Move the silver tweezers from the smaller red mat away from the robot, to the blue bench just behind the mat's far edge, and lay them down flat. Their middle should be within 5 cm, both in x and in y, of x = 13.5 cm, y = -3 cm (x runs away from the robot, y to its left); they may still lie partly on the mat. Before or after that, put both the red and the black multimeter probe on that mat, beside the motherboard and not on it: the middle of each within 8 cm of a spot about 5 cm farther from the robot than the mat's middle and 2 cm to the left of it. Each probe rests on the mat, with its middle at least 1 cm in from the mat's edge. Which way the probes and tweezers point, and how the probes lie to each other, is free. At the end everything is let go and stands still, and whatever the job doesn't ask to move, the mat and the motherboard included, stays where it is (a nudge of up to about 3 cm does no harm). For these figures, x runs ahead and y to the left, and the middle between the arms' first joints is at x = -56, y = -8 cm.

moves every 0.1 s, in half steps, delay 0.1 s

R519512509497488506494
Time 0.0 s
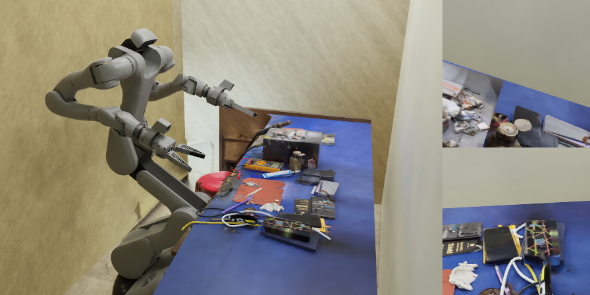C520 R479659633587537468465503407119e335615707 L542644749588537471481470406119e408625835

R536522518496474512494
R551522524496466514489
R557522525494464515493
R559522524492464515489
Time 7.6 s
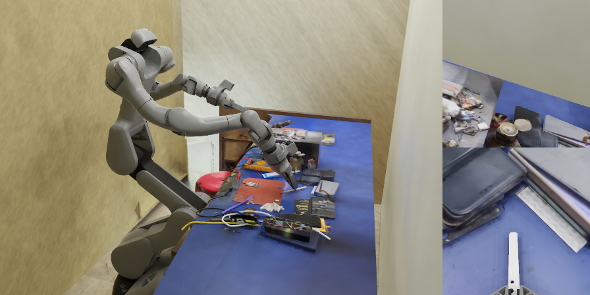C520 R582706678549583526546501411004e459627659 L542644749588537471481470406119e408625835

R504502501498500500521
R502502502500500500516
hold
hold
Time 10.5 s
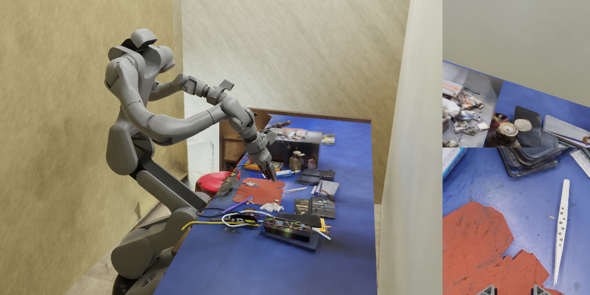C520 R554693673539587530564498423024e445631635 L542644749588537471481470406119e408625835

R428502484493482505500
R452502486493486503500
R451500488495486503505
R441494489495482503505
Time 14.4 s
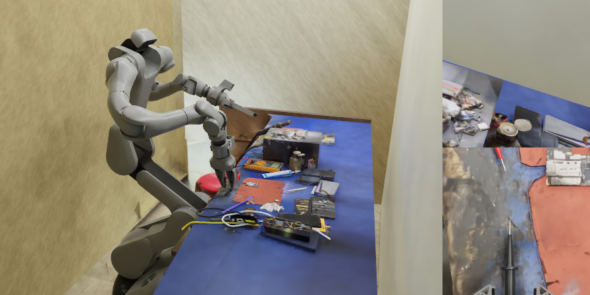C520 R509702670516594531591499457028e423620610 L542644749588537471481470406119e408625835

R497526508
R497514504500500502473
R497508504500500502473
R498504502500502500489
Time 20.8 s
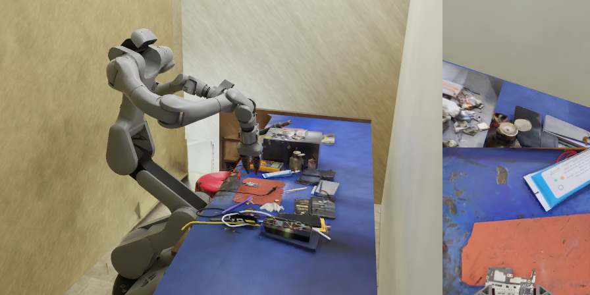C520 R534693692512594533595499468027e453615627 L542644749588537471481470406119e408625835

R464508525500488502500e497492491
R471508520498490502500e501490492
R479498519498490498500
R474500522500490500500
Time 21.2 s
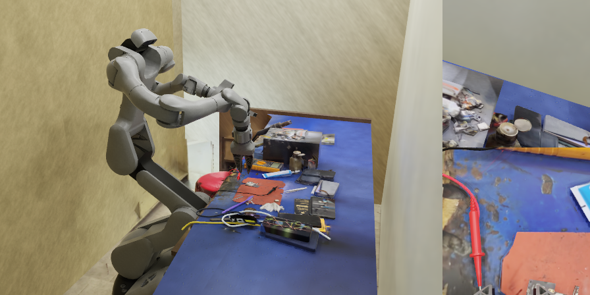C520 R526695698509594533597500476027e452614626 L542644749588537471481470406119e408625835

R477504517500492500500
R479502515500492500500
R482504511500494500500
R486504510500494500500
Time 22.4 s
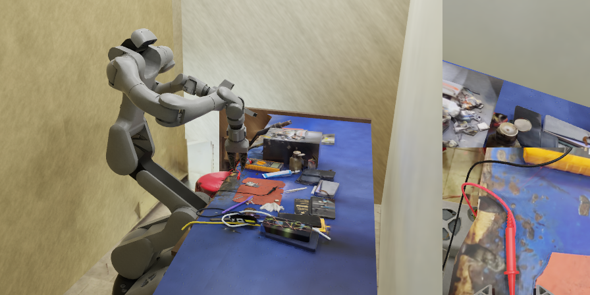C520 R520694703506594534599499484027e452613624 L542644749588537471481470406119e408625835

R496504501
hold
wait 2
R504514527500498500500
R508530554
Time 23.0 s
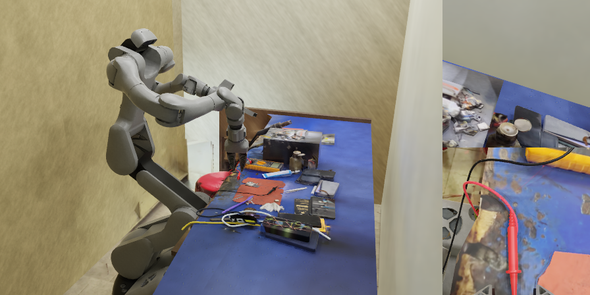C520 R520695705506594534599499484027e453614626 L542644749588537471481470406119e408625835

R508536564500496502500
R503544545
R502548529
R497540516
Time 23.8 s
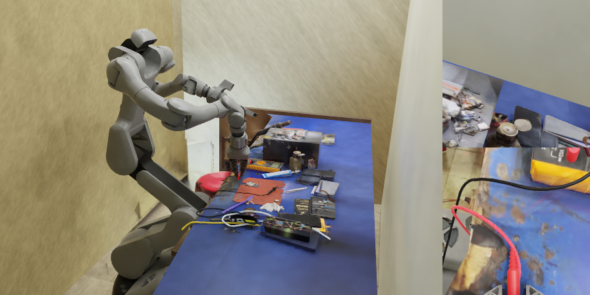C520 R521707715505594534599499486013e455619635 L542644749588537471481470406119e408625835

R500502498500500500489
R500502498500500500489
R500480498
R500460498
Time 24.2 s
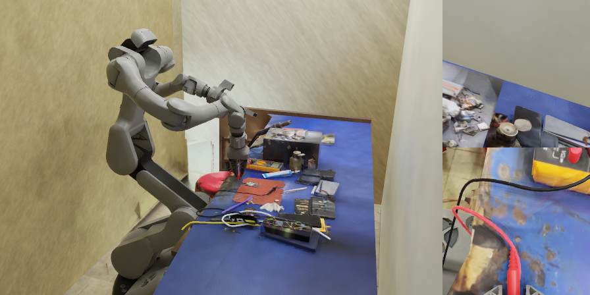C520 R521707715505594534599500486013e455619634 L542644749588537471481470406119e408625835

R516444488
R528444478
R525464484
R513484496
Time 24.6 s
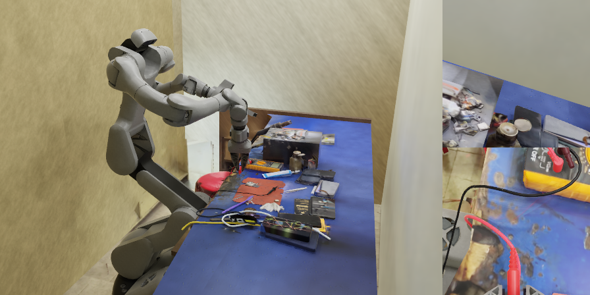C520 R523698712505594533599500486013e457615633 L542644749588537471481470406119e408625835

R502494502
R502494502
R502494502
R501494504
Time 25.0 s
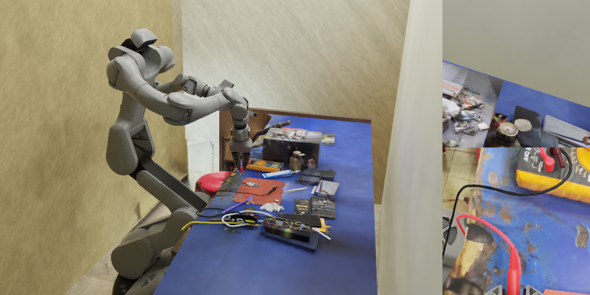C520 R524697712505594533599499486013e458614633 L542644749588537471481470406119e408625835

R502496502
hold
hold
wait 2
R523498481500506500490
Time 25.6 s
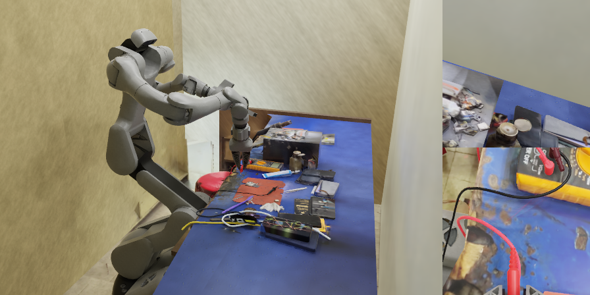C520 R524697712505594534599499486013e458614633 L542644749588537471481470406119e408625835

R546496463500512500490
R544498464500510500490
R542498466500510500490
R551496460500512500490
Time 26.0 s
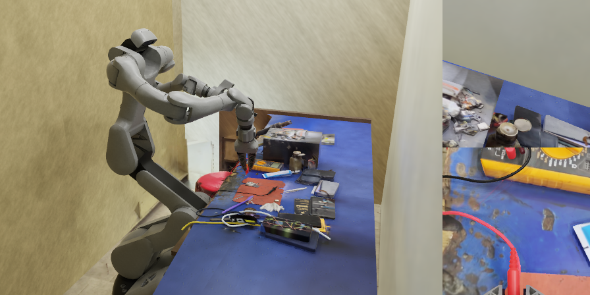C520 R532696706507594533598500479013e459613633 L542644749588537471481470406119e408625835

R546496463500512500490
R548496463500512500490
R553498458500512500490
R548498463500510500490
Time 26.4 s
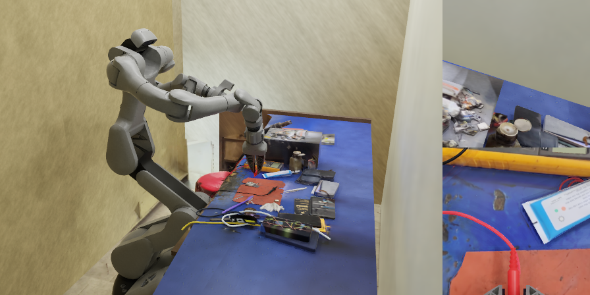C520 R542696697510594533596500471013e460611634 L542644749588537471481470406119e408625835

R544516466500506500490
R546534465498504498490
R535536471498504500490
R514540486
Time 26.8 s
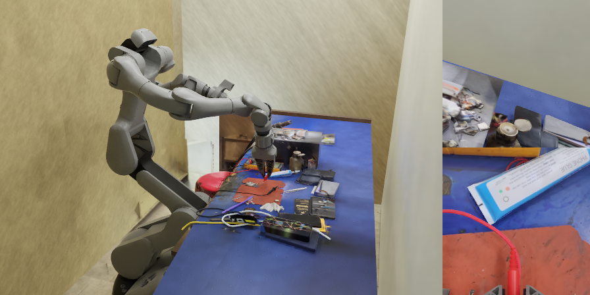C520 R552698690512594532594499466013e463611638 L542644749588537471481470406119e408625835

R505544493
R498538498
R496528499
R496518499498500500517
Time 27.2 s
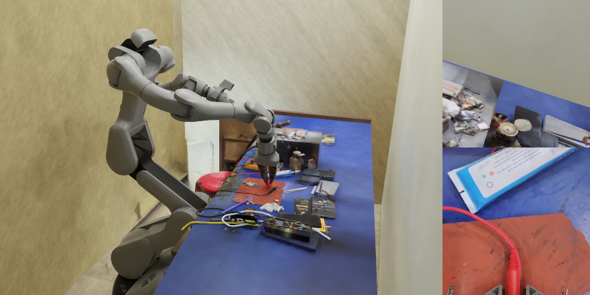C520 R554704689512594533594500465013e463613642 L542644749588537471481470406119e408625835

R496512497498500500517
R496508497498500500514
R497508495
R495508495
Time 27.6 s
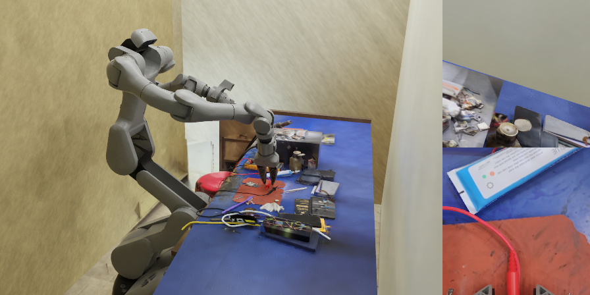C520 R554705689513594533594499466027e463613642 L542644749588537471481470406119e408625835

R495508495
R497506495
R498484498
R500462498
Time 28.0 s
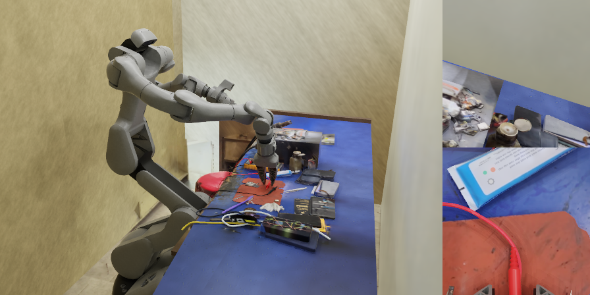C520 R553705689512594532594499465027e463613640 L542644749588537471481470406119e408625835

R493438483500500500515
R483424465502500500515
R481418452502500500522e484450433
R480416450500500498516e484446435
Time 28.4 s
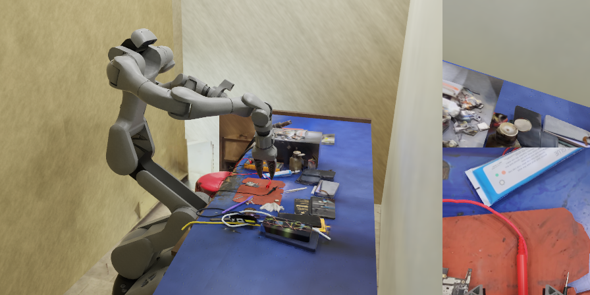C520 R550695685511594532594501466044e461609634 L542644749588537471481470406119e408625835

R484414449498500498522
R480416450500502500516
R489448470500502498508
R500476488
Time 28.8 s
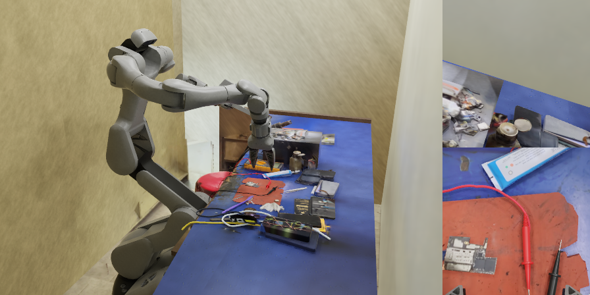C520 R545680676511594532594500466069e458600624 L542644749588537471481470406119e408625835

R502492500
R504492503
R502494502
R502494502
R502494502
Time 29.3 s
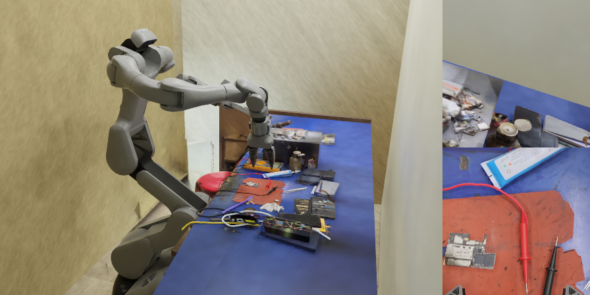C520 R545679675512594532594500466069e457599622 L542644749588537471481470406119e408625835

R502496502
hold
hold
hold
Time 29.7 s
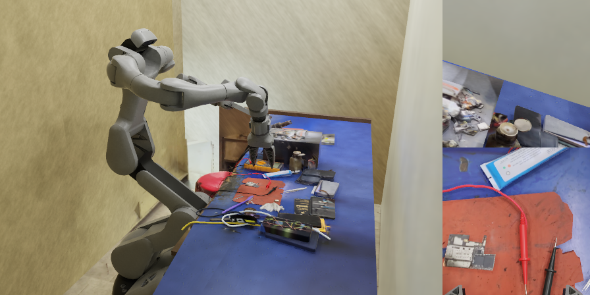C520 R545679675512594532594500466069e457599622 L542644749588537471481470406119e408625835

hold
hold
hold
hold
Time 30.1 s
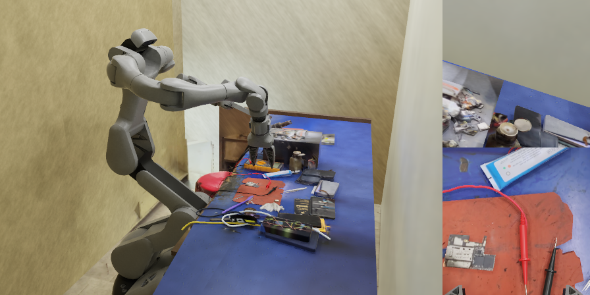C520 R545678675512594532594500466069e457599622 L542644749588537471481470406119e408625835

hold
hold
hold
hold
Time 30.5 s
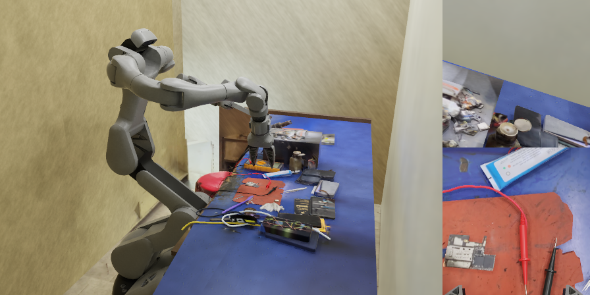C520 R545678675512594532594500466069e457599622 L542644749588537471481470406119e408625835

hold
hold
hold
hold
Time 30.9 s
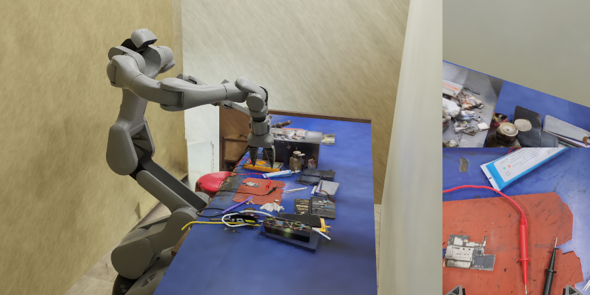C520 R545678675512594532594500466069e457599622 L542644749588537471481470406119e408625835

done
